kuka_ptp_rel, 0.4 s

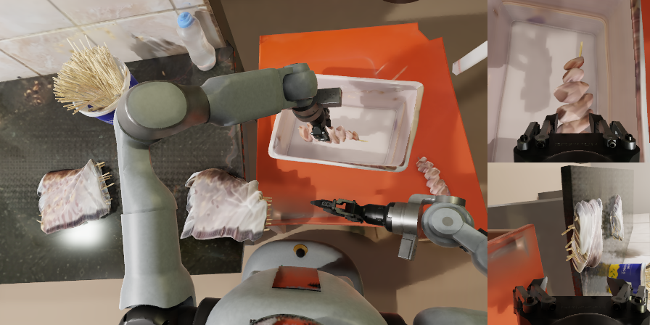R joints -81 15 4 129 -52 31 -4, 248 -52 93, 16 89 -43, 9 42 90, 82. L joints 147 80 -79 -77 -74 28 35, 481 -86 23, -4 -33 -94, -100 8 2, 43. Camera 137 -8 973, 25 18 -95, 5 -98 -17

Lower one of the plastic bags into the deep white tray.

R: PTP_REL {A1 7.17, A2 11.63, A3 -6.17, A4 -2.85, A5 -3.31, A6 4.86, A7 -5.55}
R: GRIP(82.5)
L: PTP_REL {A1 -5.33, A2 -1.89, A3 -1.70, A4 -2.35, A5 -0.51, A6 2.52, A7 3.64}
L: GRIP(35.1)
